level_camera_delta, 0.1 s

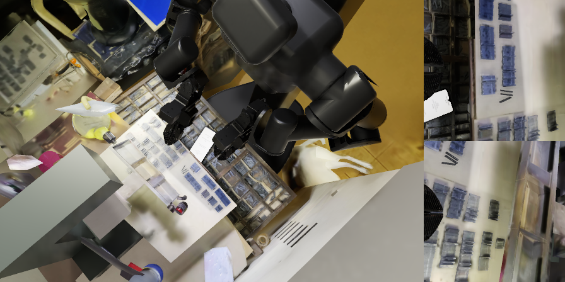R -136 1115 253, -37 75 -54, -82 0 57, 1. L 34 1142 211, -39 85 -35, -66 1 75, 7. Camera 1176, 1 98 22, 100 -1 0

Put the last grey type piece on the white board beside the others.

R513501468498497501499 L500500500500500500499
